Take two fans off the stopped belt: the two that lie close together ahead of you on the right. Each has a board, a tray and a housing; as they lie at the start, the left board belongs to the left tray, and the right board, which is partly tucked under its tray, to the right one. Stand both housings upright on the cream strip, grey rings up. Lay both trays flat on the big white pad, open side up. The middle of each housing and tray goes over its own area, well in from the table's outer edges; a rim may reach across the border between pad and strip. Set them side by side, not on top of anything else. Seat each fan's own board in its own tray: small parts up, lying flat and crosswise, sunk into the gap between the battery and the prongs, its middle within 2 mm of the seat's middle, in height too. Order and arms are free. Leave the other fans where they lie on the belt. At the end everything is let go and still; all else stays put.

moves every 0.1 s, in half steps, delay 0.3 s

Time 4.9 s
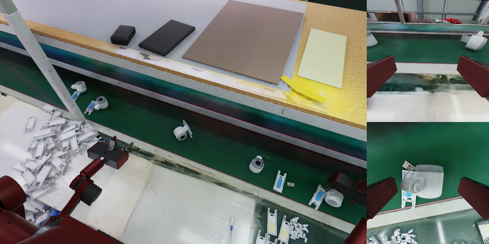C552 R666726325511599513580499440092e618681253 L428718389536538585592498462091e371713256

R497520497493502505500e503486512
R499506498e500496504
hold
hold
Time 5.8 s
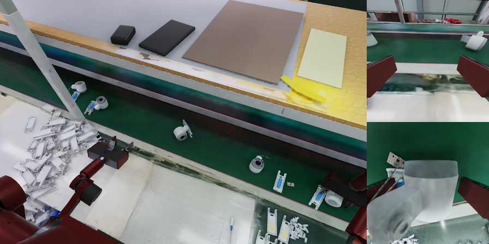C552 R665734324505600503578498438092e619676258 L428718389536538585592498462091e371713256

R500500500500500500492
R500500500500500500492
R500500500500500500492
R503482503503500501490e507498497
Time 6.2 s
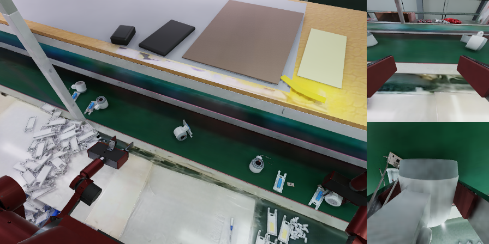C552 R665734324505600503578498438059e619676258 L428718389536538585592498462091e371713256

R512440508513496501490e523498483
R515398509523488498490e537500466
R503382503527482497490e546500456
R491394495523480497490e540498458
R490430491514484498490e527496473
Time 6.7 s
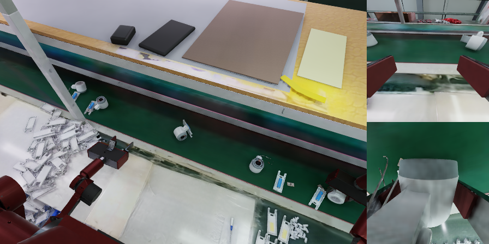C552 R666722326505599513580504441059e623675255 L428718389536538585592498462091e371713256

R495476493504492498490e510498489
R499496498
hold
hold
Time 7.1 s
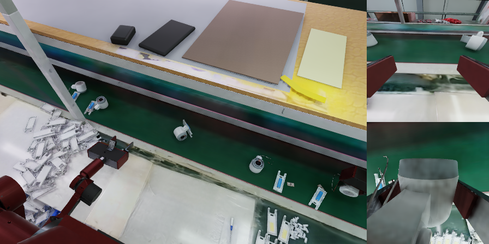C552 R665706325505597525587508451059e629675249 L428718389536538585592498462091e371713256

hold
R495502509e497500503
R481510532503498492490e487508510
R458518563505496482490e470518516
R428524593510492478490e456524524
R394528617516488473490e444530527
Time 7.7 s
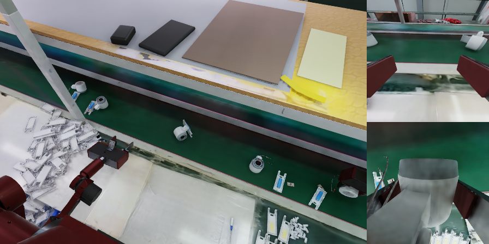C552 R664707328507597525587506452059e627676250 L428718389536538585592498462091e371713256

R354524635523482472490e432534530
R309516646530474474490e424534531
R263508642536468477490e416534528
R216500624542460486490e412532524
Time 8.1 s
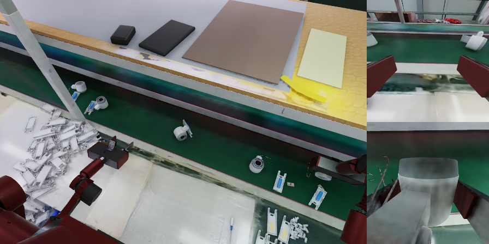C552 R641712352522590537591494459059e616682255 L428718389536538585592498462091e371713256

R172490599546454495490e409530521
R148482560545450504490e410526518
R292488520523468503490e449514509
R290482495521468508490e449510507
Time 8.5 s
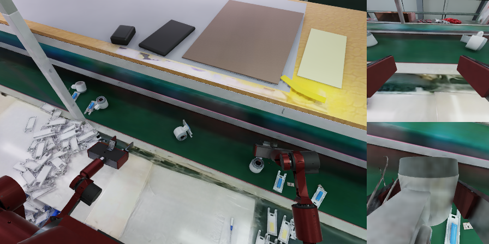C552 R572712381513568573599494488059e598688261 L428718389536538585592498462091e371713256

R197472468531454517490e432514508
R286482466520466511490e451510504
R316482450516470511490e458506503
R264474421519460518490e447506504
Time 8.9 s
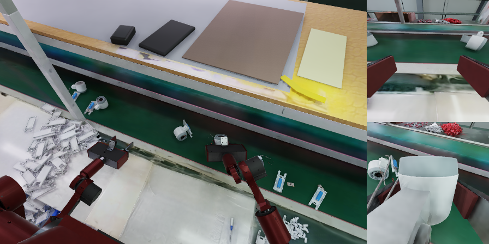C552 R523708379488553584599501514059e586691263 L428718389536538585592498462091e371713256

R266472400516458521490e446506502
R333478414511468515490e462504499
R407488447506482508490e478502499
R467494480502494504490e491500500
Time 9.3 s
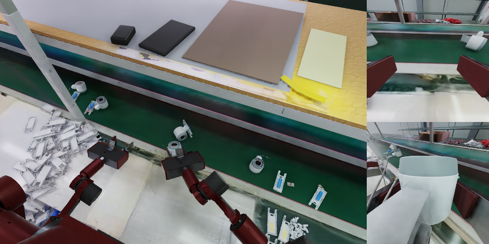C552 R479703363460540583591509539059e575693263 L428718389536538585592498462091e371713256

R494498496
hold
hold
hold
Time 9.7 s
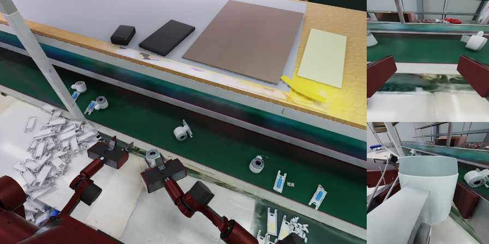C552 R468702357453536580588512547059e571694263 L428718389536538585592498462091e371713256

R496504502e499502498
R483518505503494501490e490506493
R467534510506490499490e481512487
R458548514507490501490e470514483
R454560514508488503490e464518479
R454566510512486501490e461518476
R459570507513488501490e458518475
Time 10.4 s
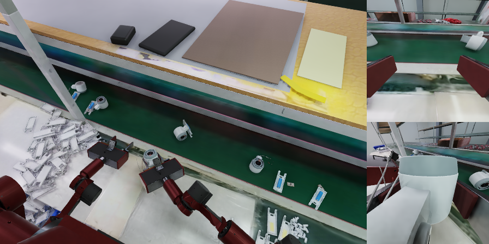C552 R462708360448533579585510552059e567695261 L428718389536538585592498462091e371713256

R463568501513492501490e457516473
R472560497513494501490e461514476
R480550494512494501490e466510478
R486538493510498502490e475508483
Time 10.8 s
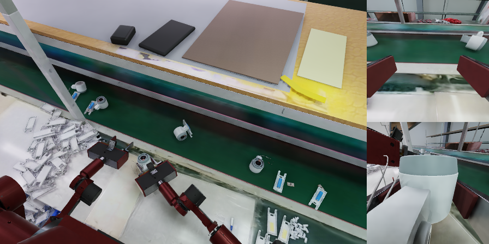C552 R453722361441525577580505560059e559699256 L428718389536538585592498462091e371713256

R491520495e484504489
R497508497e497500499
hold
hold
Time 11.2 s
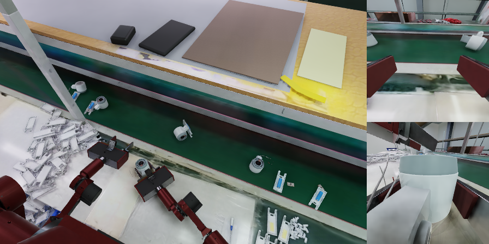C552 R450730360439519577579501562059e554701252 L428718389536538585592498462091e371713256

hold
hold
R500500500500498500534
R500500500500500500534
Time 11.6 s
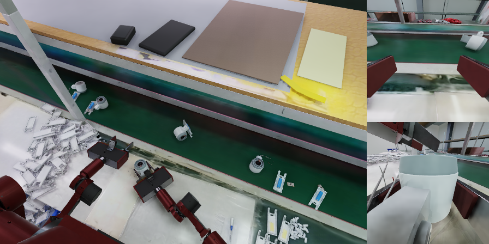C552 R450730360439519577579501562059e553701252 L428718389536538585592498462091e371713256

R500500500502500499516
hold
hold
hold
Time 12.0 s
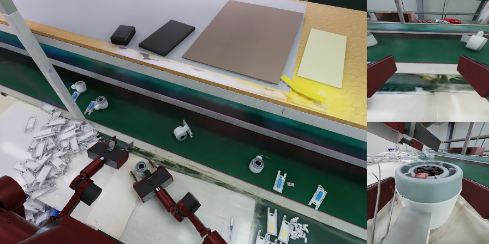C552 R450731360439519577578500562092e553700252 L428718389536538585592498462091e371713256

hold
R498488501498502501500e496502495
R496458502496506500500e488508483
R503426501494512501500e480514470
R518410501491512500500e475516463
R533406501492510497500e474514461
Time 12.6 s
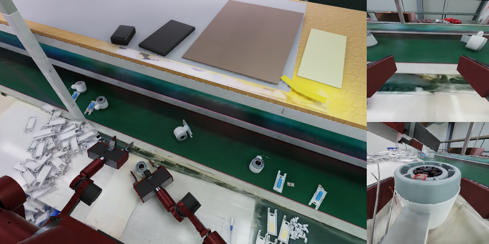C552 R450727360441520578579499561092e552701250 L428718389536538585592498462091e371713256

R544422500491510500500e479512468
R532454499495504498500e488508479
R515484500e495504489
hold
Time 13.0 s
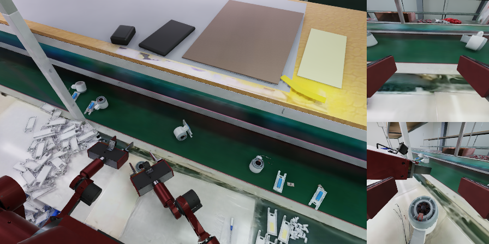C552 R455707360447525581584502554092e547704244 L428718389536538585592498462091e371713256

hold
hold
hold
R527508508498504501500e508504494
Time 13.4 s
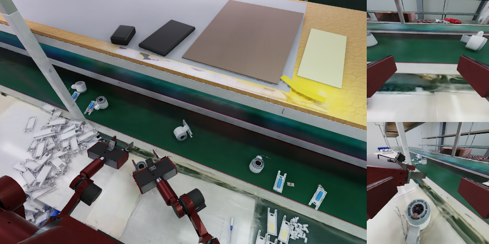C552 R457705360448526581584502554092e548705242 L428718389536538585592498462091e371713256

R604522526491516500500e531512486
R701538544483528497500e563520479
R784548543478538494500e590526467
R840542522478546494500e608524457
R703526504488526497500e564514472
R712518485487526495500e569510469
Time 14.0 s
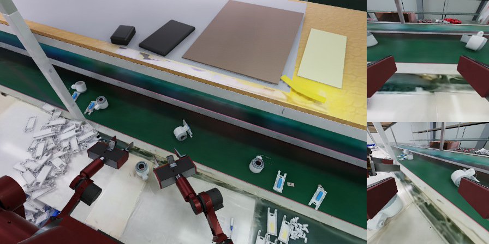C552 R496713368464537586593506536092e557708238 L428718389536538585592498462091e371713256

R804508459482540493500e595508453
R817496440484542489500e600504449
R745488435489532490500e581500455
R644486456495518493500e549498472
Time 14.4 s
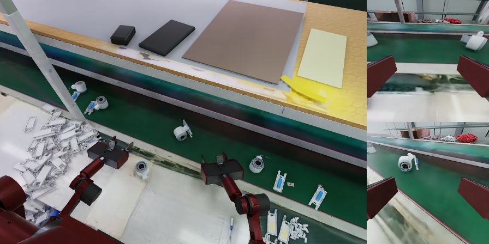C552 R556716366490548587599505509092e575711230 L428718389536538585592498462091e371713256

R553496481497506499500e517498490
R509500496
hold
hold
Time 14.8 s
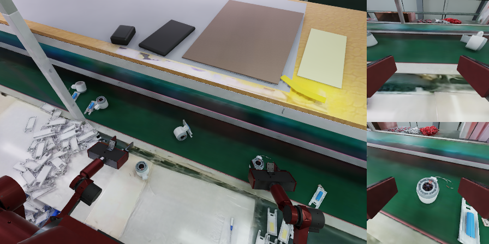C552 R590715356505553585600501494092e587711224 L428718389536538585592498462091e371713256

hold
R502518514e480502504
R506562543e442506517
R498602555e416504522
R491590539e430502516
R490538513e469500505
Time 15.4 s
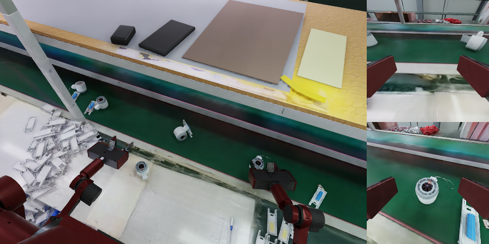C552 R590720361505553585600500495092e583711225 L428718389536538585592498462091e371713256

R496508502
hold
hold
hold
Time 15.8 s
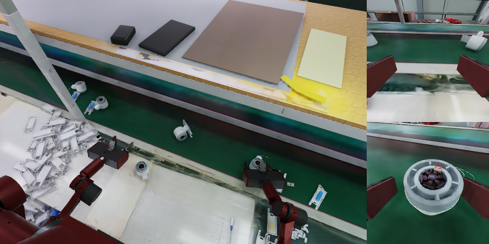C552 R588732365504554584600501495092e573712227 L428718389536538585592498462091e371713256

R500498500500500500460
R500498500500500500460
R500500500500502500480
R500500500500502500491
R500500500500500500490
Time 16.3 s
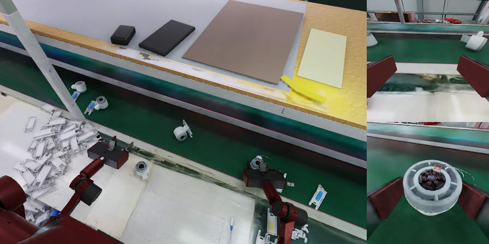C552 R589732365505553584600501494059e573712227 L428718389536538585592498462091e371713256

R500500500500500500490
R495472502502494499490e526498504
R478424499502480499490e572490510
R474420492499478498490e579486511
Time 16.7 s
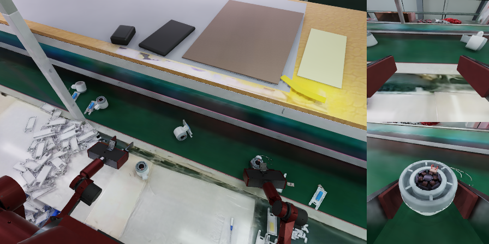C552 R589731365504553584600501495059e577711228 L428718389536538585592498462091e371713256

R490462493499490498490e540492506
R502492499
hold
hold
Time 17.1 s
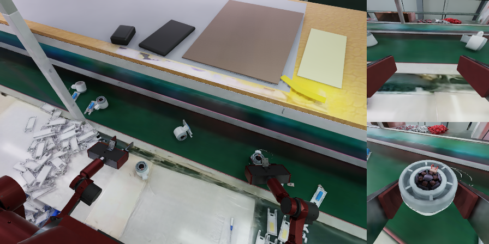C552 R585718365496552585600500505059e584710229 L428718389536538585592498462091e371713256

hold
R459508501498494501490e484502503
R352524498495478502490e446508506
R224534485493460503490e404510510
R126522456493444503490e366506509
R271504466496466502490e417502504
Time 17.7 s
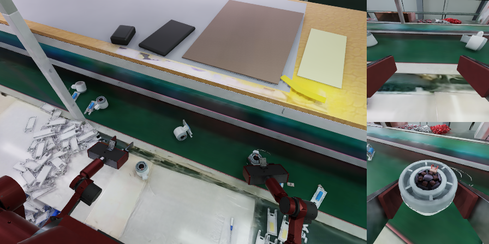C552 R572721365490554584599500512059e579710229 L428718389536538585592498462091e371713256

R257480446501464502490e408494504
R157456403503446501490e371486500
R274462430502464504490e412488500
R315450429505468502490e424484496
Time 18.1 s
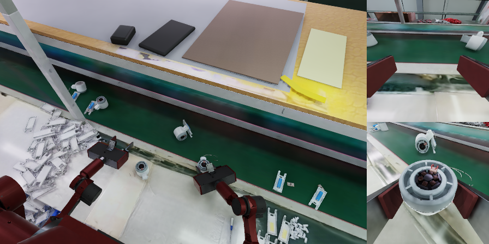C552 R500723352459557571588502548059e556710230 L428718389536538585592498462091e371713256

R288438406508462499490e412478495
R341444424507472501490e434482494
R443476471503492501490e475492498
R489496494
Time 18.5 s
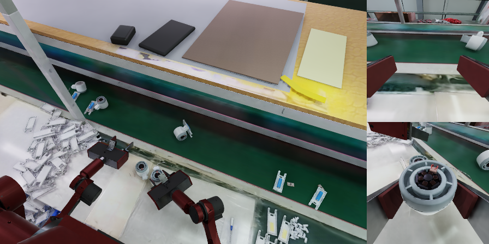C552 R457712335442554561573501569059e541708230 L428718389536538585592498462091e371713256

hold
hold
hold
R482522499e509502505
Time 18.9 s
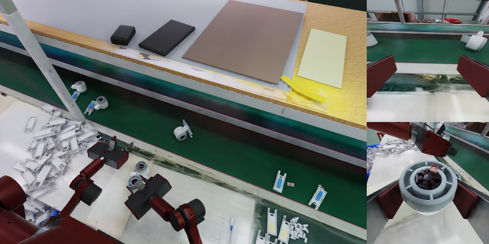C552 R451709332440553560570500571059e535706230 L428718389536538585592498462091e371713256

R444574492e525506513
R429616483e534506518
R453604484e530506513
R486542493e514502507
R499508498
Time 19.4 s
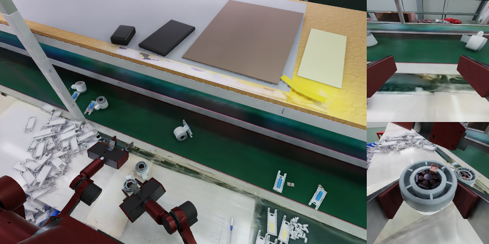C552 R441723330440553560571500571059e538707231 L428718389536538585592498462091e371713256

hold
hold
hold
R498500501500500500522
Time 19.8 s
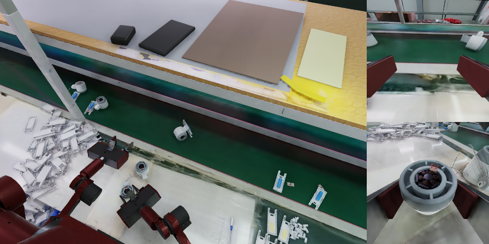C552 R439730329440553560571500571059e541707233 L428718389536538585592498462091e371713256

R498498501500498500522
R500498500500500500508
Re495502493
hold
hold
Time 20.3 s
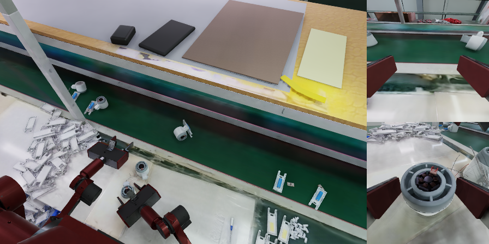C552 R439729329440553560570500571080e541707233 L428718389536538585592498462091e371713256

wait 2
R498480505e500496511
R495424513501498502500e496484535
R494364516e488470558
R495334509e480458572
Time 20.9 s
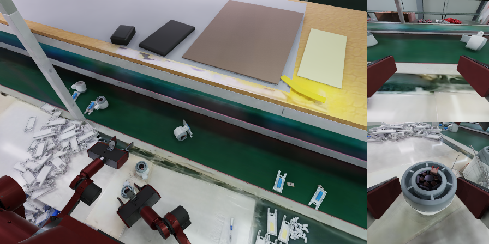C552 R439729329440554559570500571080e540706235 L428718389536538585592498462091e371713256

R501330497e478452573
R504358485e480456559
R504412485e488470536
R502466495e493488514
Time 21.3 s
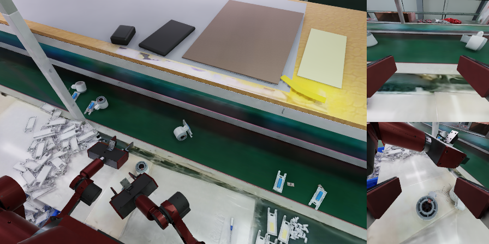C552 R439692330439553559570501572080e537699247 L428718389536538585592498462091e371713256

R500494500
hold
hold
hold
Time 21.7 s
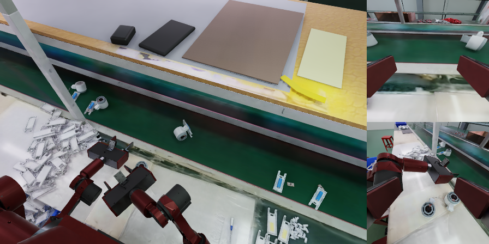C552 R439684329439552559569500572080e536695252 L428718389536538585592498462091e371713256

R529520520496506495500e509500505
R610572571483524486500e540504515
R724628626468544477500e580506528
R837660648457562471500e621504536
R722598586472540482500e580500523
R774588566469548483500e596492523
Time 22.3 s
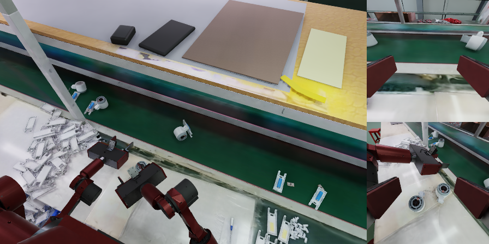C552 R463699344455565561581501559080e544695255 L428718389536538585592498462091e371713256

R707564544475538489500e571494517
R798568525467554489500e604486517
R722546511474540492500e576488514
R808538484468558492500e612474511
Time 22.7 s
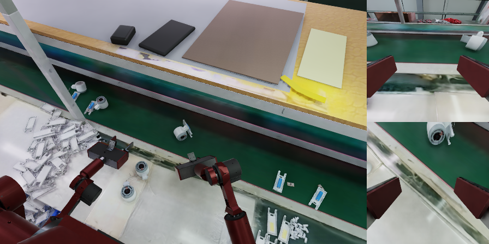C552 R520720361486583554597499526080e564695260 L428718389536538585592498462091e371713256

R714524479475542498500e578480509
R769510446470556502500e605466506
R848496392459578512500e644446500
R725490424476552506500e597464496
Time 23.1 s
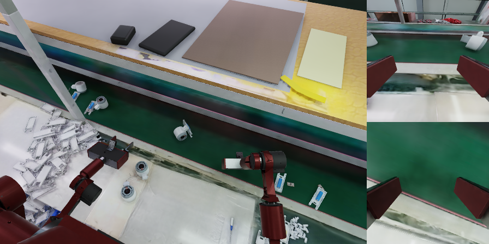C552 R576729360507593535599496490080e584690263 L428718389536538585592498462091e371713256

R670476416483544512500e583462490
R695464383478556520500e604448482
R669460388482550519500e596448479
R589470434490528513500e553468487
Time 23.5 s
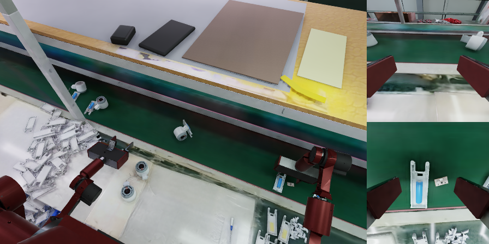C552 R627728341508599510587498451080e605682262 L428718389536538585592498462091e371713256

R533488475495510504500e520488496
R505496498
hold
hold
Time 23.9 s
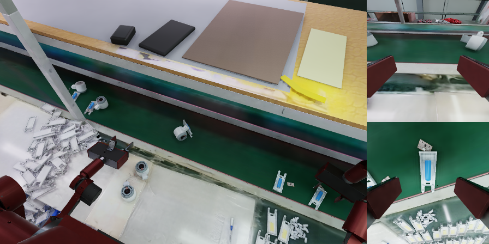C552 R652722325500600500572500430080e618675259 L428718389536538585592498462091e371713256

hold
R499536503e494512492
R496602502e485534480
R494614496500498500500e481538478
R496558495e490520487
R497510497
